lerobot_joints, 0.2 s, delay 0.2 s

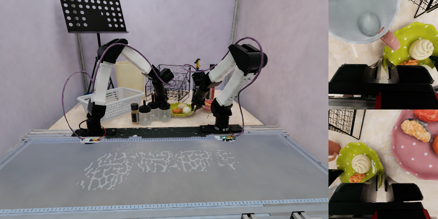R joints 24 58 17 -3 12 33, 240 -216 28, 71 9 -70, -13 -96 -26, 12. L joints -57 109 69 -21 -21 -48, 261 -33 29, 53 -19 -83, -11 -98 16, 11. Camera -816 3 429, 93 -3 -36, -4 -100 -1
{"right_j1.pos": 24.0, "right_j2.pos": 57.6, "right_j3.pos": 16.7, "right_j4.pos": -3.5, "right_j5.pos": 12.2, "right_j6.pos": 33.1, "right_grip.pos": 14, "left_j1.pos": -57.0, "left_j2.pos": 108.8, "left_j3.pos": 68.6, "left_j4.pos": -21.4, "left_j5.pos": -20.6, "left_j6.pos": -48.0, "left_grip.pos": 13}

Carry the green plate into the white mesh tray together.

{"right_j1.pos": 18.5, "right_j2.pos": 47.3, "right_j3.pos": 17.2, "right_j4.pos": -13.8, "right_j5.pos": 8.1, "right_j6.pos": 27.1, "right_grip.pos": 0, "left_j1.pos": -60.4, "left_j2.pos": 110.5, "left_j3.pos": 75.6, "left_j4.pos": -28.3, "left_j5.pos": -22.1, "left_j6.pos": -51.0, "left_grip.pos": 0}
